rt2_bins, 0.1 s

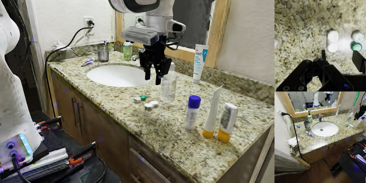R 429 -192 116, 0 0 -100, 13 99 0, 52. Camera -92 -580 377, 67 60 -43, 67 -74 2

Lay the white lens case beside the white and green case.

1 128 128 128 128 128 128 104
